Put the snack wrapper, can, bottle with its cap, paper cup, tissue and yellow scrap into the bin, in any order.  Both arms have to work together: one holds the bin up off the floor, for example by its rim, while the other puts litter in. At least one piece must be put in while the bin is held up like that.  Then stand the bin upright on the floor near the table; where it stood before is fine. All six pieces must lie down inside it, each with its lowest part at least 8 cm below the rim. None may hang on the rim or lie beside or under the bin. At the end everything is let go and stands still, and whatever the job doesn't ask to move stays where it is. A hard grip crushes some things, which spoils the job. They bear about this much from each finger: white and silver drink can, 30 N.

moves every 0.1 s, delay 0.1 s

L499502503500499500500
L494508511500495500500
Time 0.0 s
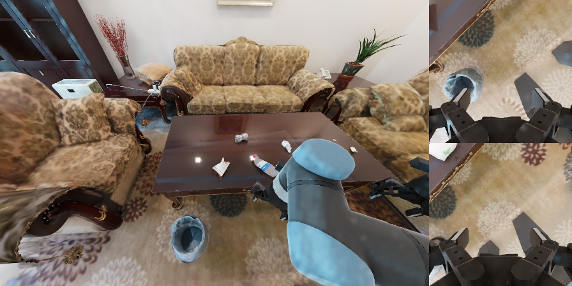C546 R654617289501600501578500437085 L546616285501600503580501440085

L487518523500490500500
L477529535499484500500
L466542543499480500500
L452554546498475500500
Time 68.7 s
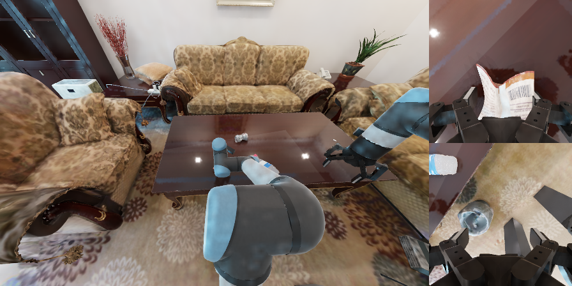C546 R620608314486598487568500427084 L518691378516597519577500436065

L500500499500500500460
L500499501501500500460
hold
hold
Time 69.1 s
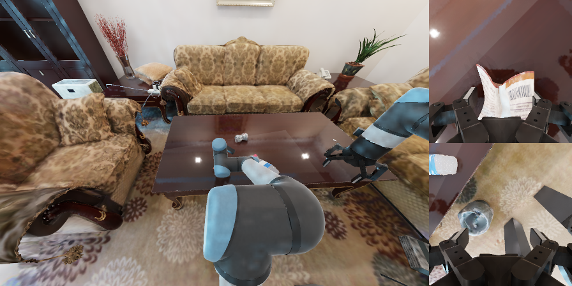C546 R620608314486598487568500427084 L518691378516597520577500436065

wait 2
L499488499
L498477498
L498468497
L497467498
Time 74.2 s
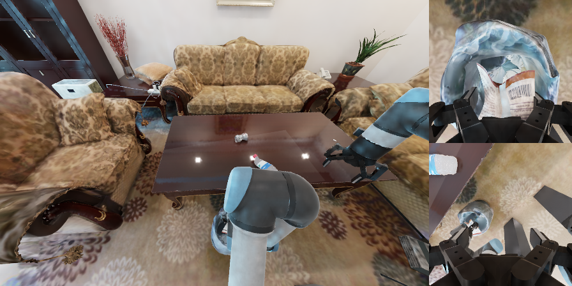C546 R620608314486598487568500427084 L528745298500600500598500479064

L500503497
L499501499
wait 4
L499506500
L498512499
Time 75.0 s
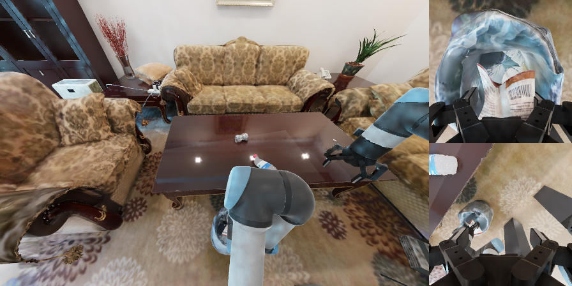C546 R620608314486598487568500427084 L528746297500600500598500479064

L498517499
L499512500
L499512501
L499513501
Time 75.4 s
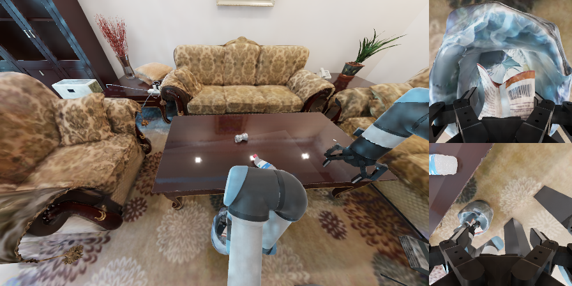C546 R620608314486598487568500427084 L527751296500600500598500479064

L499517500
L499514501
L499514501
L499514502
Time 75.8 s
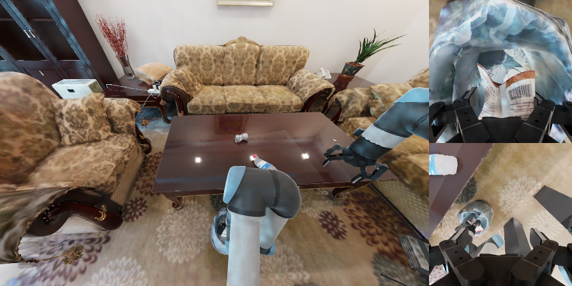C546 R620608314486598487568500427084 L527756296500600500598500479064

L500517501
L500514502
L500514501
L500514502
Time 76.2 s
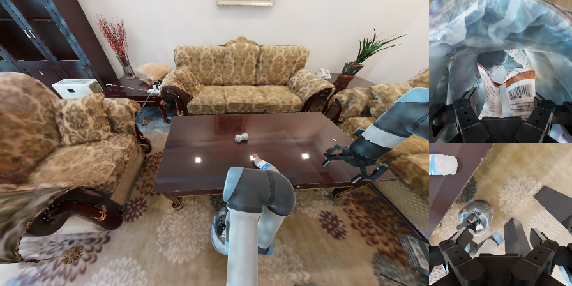C546 R620608314486598487568500427084 L527762296500600500598500479063

L500517501
L500514502
L500514501
L500514502
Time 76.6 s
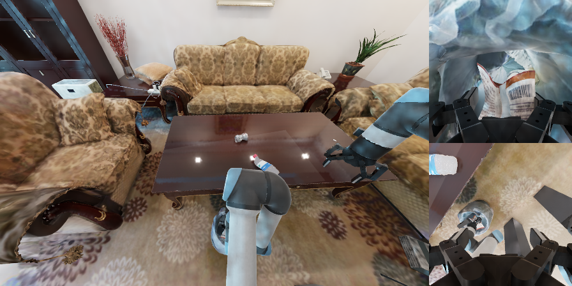C546 R620608314486598487568500427084 L527766296500600499598500479063

L500517501
L500514502
L500514501
L500515502
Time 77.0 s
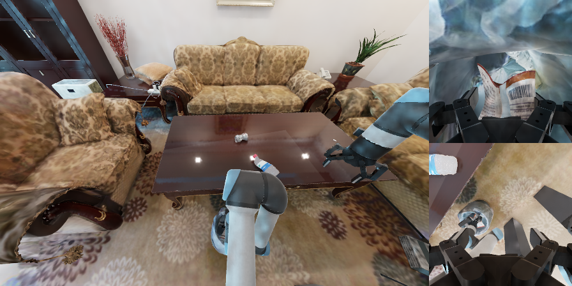C546 R620608314486598487568500427084 L527772296500600500598500479063

L500517501
L500514501
L500514501
L500515502
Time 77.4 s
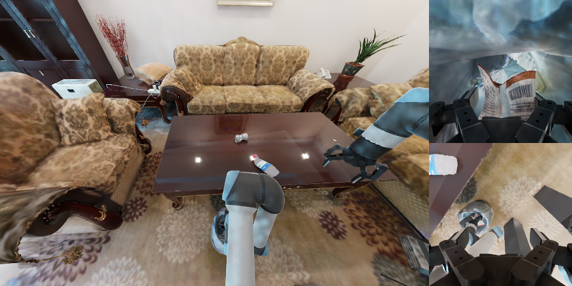C546 R620608314486598487568500427084 L527777296500600500598500479063

L500517502
L500511501
L500505501500499499522
L500500501500499499522
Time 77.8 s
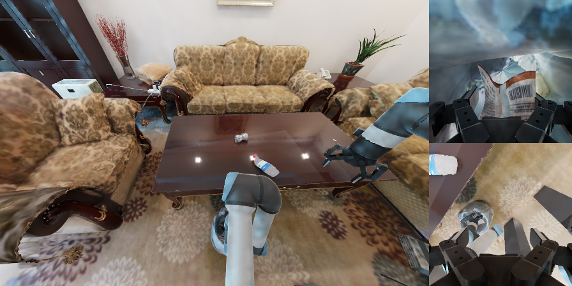C546 R620608314486598487568500427084 L527782296500600499598500479063

L500500501500499500522
L500499502501500500516
L500488502
L500477501
